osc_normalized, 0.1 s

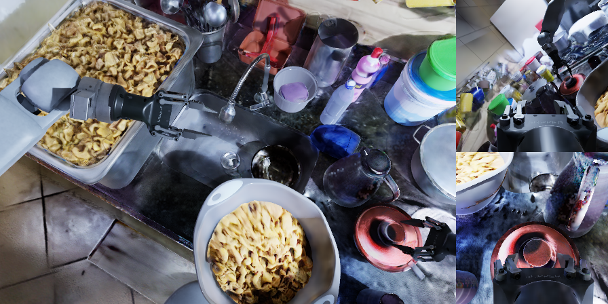R 526 -278 121, 6 53 -85, 99 -10 0, 70. L 454 245 402, 36 -90 -25, -75 -13 -64, 49. Camera 219 84 926, 35 17 -92, 47 -88 1

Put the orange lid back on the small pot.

[0.002, -0.002, 0.010, 0.004, -0.003, -0.002, -0.37, 0.000, 0.001, 0.002, 0.000, 0.000, 0.000, 0.01]
